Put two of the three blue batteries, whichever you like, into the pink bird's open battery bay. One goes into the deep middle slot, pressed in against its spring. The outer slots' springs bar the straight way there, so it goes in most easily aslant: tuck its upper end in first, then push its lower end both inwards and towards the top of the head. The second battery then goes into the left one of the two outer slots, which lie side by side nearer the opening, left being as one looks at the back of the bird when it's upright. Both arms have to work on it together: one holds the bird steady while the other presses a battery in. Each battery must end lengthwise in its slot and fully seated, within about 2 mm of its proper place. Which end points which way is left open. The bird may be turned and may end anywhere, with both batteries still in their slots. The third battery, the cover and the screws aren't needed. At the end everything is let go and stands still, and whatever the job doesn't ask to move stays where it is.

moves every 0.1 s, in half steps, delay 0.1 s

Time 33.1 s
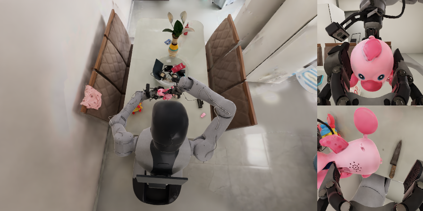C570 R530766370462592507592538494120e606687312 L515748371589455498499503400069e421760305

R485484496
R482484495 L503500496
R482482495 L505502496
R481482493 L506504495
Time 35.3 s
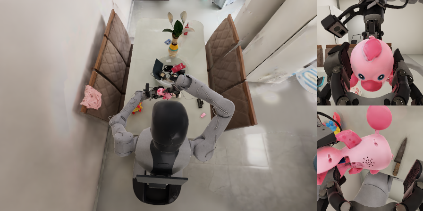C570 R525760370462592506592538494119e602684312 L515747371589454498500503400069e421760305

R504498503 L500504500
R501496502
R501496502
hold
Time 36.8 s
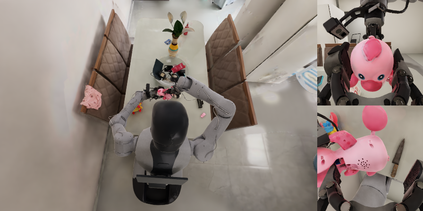C570 R527764369462592507592538495120e604685311 L515748371589455498499503400069e421760305

R488512499
R493508499
R497504499
R497504499
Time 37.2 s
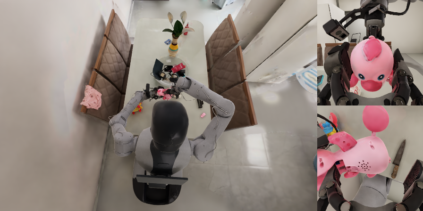C570 R526765369462592507592538495120e604685312 L515748371589455498499503400069e421760305

R497504499
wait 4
R505498497
R513492499
R530478497
R543466498
R534486460506486499492
R519512418512472497492
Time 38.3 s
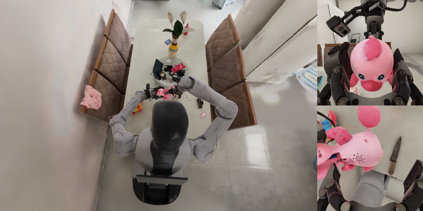C570 R531762368462592506593538497119e607684309 L515748371589455498499503400069e421760305

R507536382513462494484
R501542376517458494488e556520460
R481556379515458495487e536530483
R456564386514460496493
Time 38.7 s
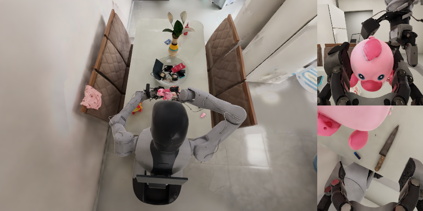C570 R532769346465593508591532526101e616684302 L515748371589455498499503400069e421760305

R446574389513460494491
R442576390513460494494
R442580390510460493492e452540558
R442580390509458491494e434548566
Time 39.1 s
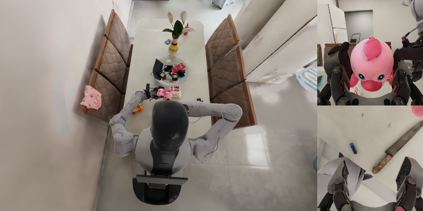C570 R522783326467594509582524552091e612689308 L515748371589455498499503400069e421760305

R437578388510458493492
R437578388511458495494
R453578409506468495495
R470578432503480496500
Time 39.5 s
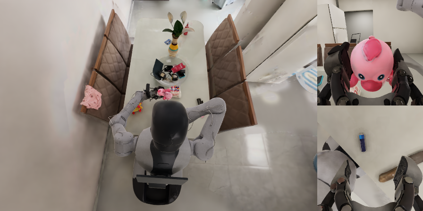C570 R510798307468594510566514574082e596698320 L515748371589455498499503400069e421760305

R484558466501490497500
R496540482e466516512
R499520498e482500504
R502508499
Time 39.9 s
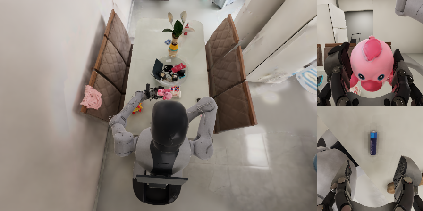C570 R507808301469595508561513578081e587705324 L515748371589455498499503400069e421760305

hold
hold
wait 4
R500514500500502500472
R499528498500502500472
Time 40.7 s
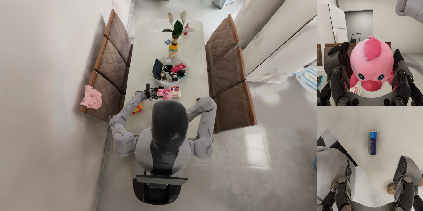C570 R507809301469595509561513578076e585706325 L515748371589455498499503400069e421760305

R498534492500500500460
R498530492500500500469
R498526492497500499480e476502505
R499524494497500499495e473496504
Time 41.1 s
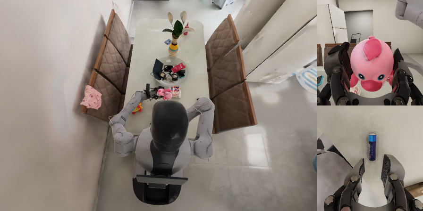C570 R506815300469595509561513578029e584709325 L515748371589455498499503400069e421760305

R502518499
R502514499
R500508496
R500506496e483488501
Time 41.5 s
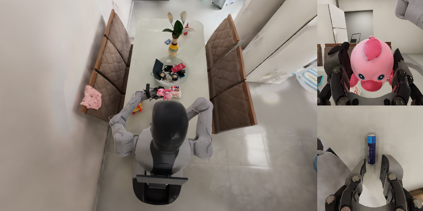C570 R506818300469595509561513578026e580709326 L515748371589455498499503400069e421760305

R500504496500500500474e485486501
R501500502502498499474
R500500500500498500486
R502500499500500500488
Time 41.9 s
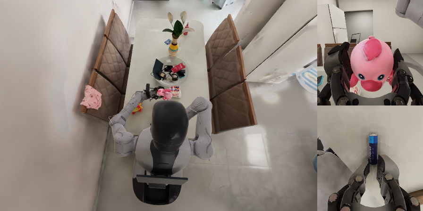C570 R506818300469595508561513578012e578708326 L515748371589455498499503400069e421760305

R502500499500500500488
R500500500500500500488
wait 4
R500492500
R503482501
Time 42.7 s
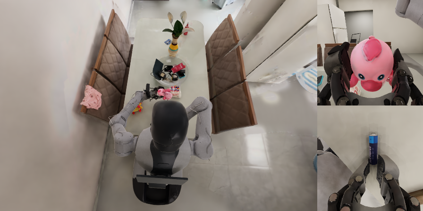C570 R506818300469595509561513578012e579707326 L515748371589455498499503400069e421760305

R503460507
R505442515
R511424543507492506490e536408474
R522412565514484511490e556392458
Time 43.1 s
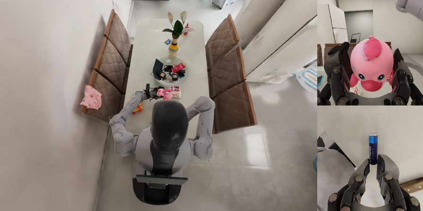C570 R508810301468595508560514579012e582699324 L515748371589455498499503400069e421760305

R532406587520484510490
R536404591520484510490
R535402594521484512490
R538402595521484512490e592452419
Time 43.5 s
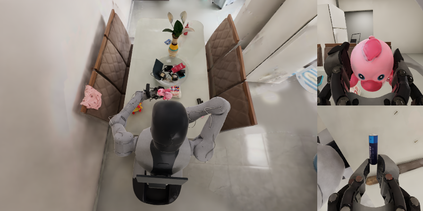C570 R513789318458590513545508589012e597679311 L515748371589455498499503400069e421760305

R537402593519484513490e591474422
R534402597519486513490
R535402598519486513490
R534402597519484513490
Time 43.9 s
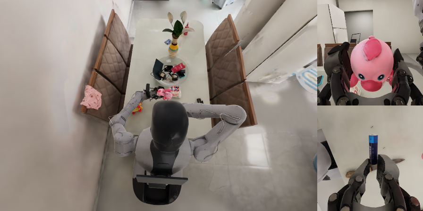C570 R519773332450585516532501595012e611674298 L515748371589455498499503400069e421760305

R536402596519486513490e557522456
R535402594519486513490e549530468
R531404589518486516490
R534410586517486512490
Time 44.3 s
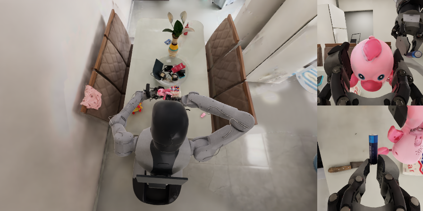C570 R526754349440578518519492598012e620676290 L515748371589455498499503400069e421760305

R524432566513490509490
R515452546510494507490
R507478519504496503490
R502494510e505510502
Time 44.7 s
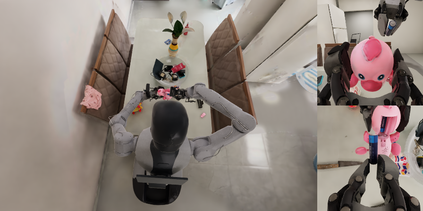C570 R530742360435573519512485598012e622677289 L515748371589455498499503400069e421760305

Re505510502
hold
hold
hold
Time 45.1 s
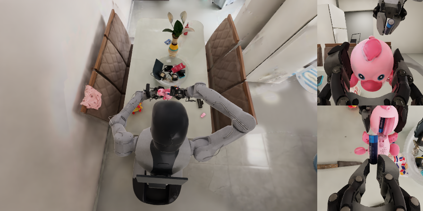C570 R530742360435573519512485598012e621678291 L515748371589455498499503400069e421760305

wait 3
R493510514501502497490
R484522527500504496490
R473534532499502494490
R467540533499502494490
R465536519
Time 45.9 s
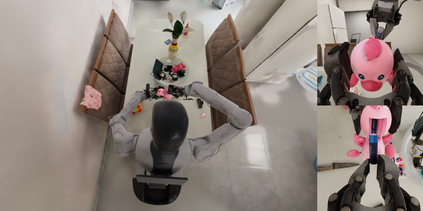C570 R527746366437575522515484598012e618678295 L515748371589455498499503400069e421760305

R465532505
R470526501
R473522499499498503490
R479516499499498507490e502522514
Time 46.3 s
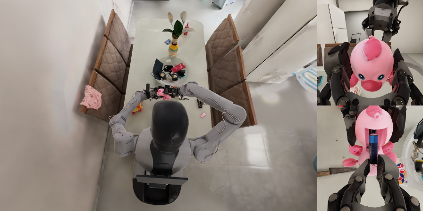C570 R521752368438575522515484598012e613679301 L515748371589455498499503400069e421760305

R484512499500500509490e509526509
R489508501500500509490
R492506497499498507490
R496502497
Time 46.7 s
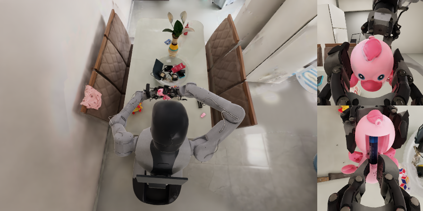C570 R518754369434572522515485598012e614682303 L515748371589455498499503400069e421760305

hold
hold
hold
hold
R497500499500500500514
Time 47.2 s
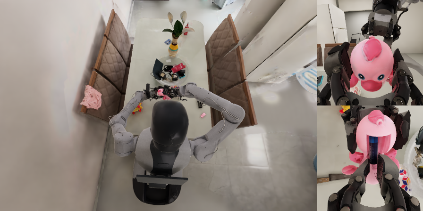C570 R518754368433572521515485598012e614683303 L515748371589455498499503400069e421760305

R500500500500500500507
R500500500500500500505
hold
hold
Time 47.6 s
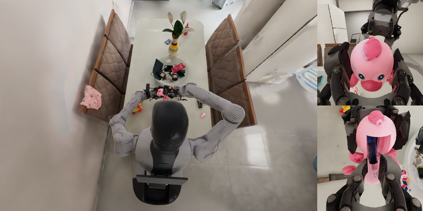C570 R518754368433571521515485598020e614683303 L515748371589455498499503400069e421760305

hold
R502498499
R505494497
R515484495500500500511
R524476491500500500511
R531484495487522500525
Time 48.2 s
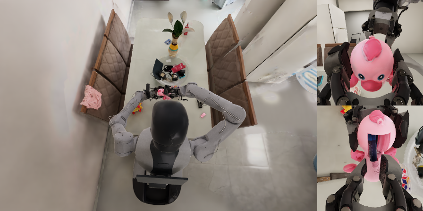C570 R519752368433571521515485598026e615682301 L515748371589455498499503400069e421760305

R531496496471542498519
R531506496463548497530
R530512499463550495520e502500499
R530516497461552496530e502506504
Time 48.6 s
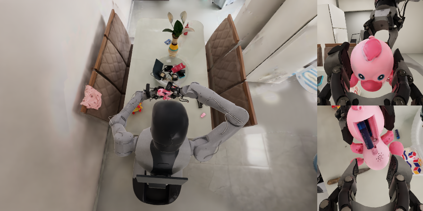C570 R526752367440577524543505590059e616680298 L515748371589455498499503400069e421760305

R525512497460552499520
R524516500462552498525
R521518501462550498515
R520522500459552497517
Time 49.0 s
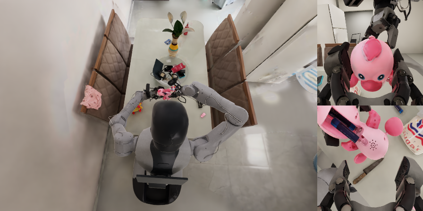C570 R531755367450584522573528562092e615680300 L515748371589455498499503400069e421760305

R521524501461552496510e490518522
R518526500461552496515e493524523
R513526500461552501510
R512522501467544500512
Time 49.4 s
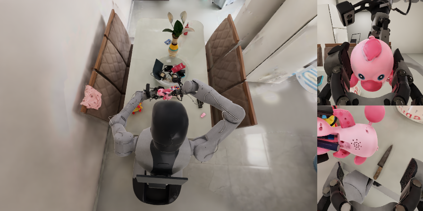C570 R535759367459590514590538519111e613682303 L515748371589455498499503400069e421760305

R512520501471536498507
R504510500484518499500
R500504500496504500500
hold
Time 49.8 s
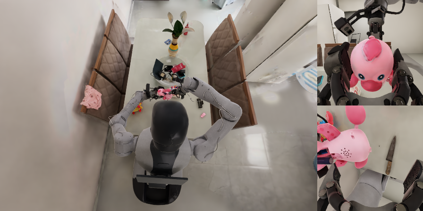C570 R537762368462592508592539494119e611684306 L515748371589455498499503400069e421760305

hold
R494504501
R487508501499500498500
R484510503
R483510501
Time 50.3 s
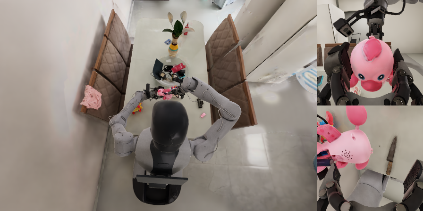C570 R535763368462592507592538494119e610684307 L515748371589455498499503400069e421760305

R487506500
R488504499
R487500501
R487498501
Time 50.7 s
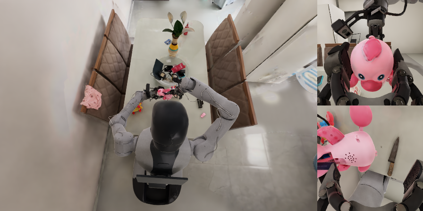C570 R533764368462592507592538494119e608685308 L515748371589455498499503400069e421760305

R487496501
R489496501
R489500501
R485502501
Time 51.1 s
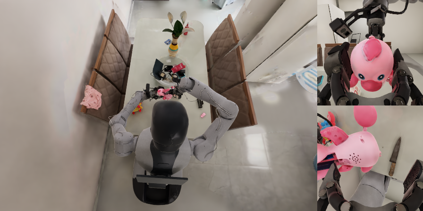C570 R531764368463592507592538494119e607684309 L515748371589455498499503400069e421760305

R484504499
R484504499 L503502496
R486500498 L503504496
R489498496 L503504496
